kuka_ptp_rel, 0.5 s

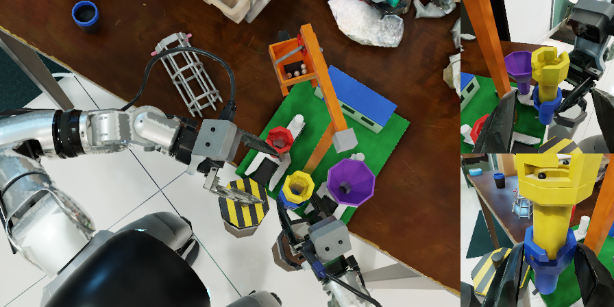R joints -25 -60 57 0 52 -29 28, 253 -37 112, 39 92 -9, 92 -40 -2, 40. L joints -14 56 -24 -33 -49 13 -25, 235 10 181, 36 -91 -18, -93 -37 2, 64. Camera 82 -61 987, 18 16 -97, 66 -75 0

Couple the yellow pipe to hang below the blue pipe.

R: PTP_REL {A1 -0.02, A2 -0.06, A3 -0.01, A4 -0.11, A5 0.00, A6 0.05, A7 -0.11}
R: GRIP(0.0)
L: PTP_REL {A1 -4.95, A2 -4.51, A3 -3.90, A4 1.01, A5 1.64, A6 3.20, A7 3.06}
L: GRIP(64.5)
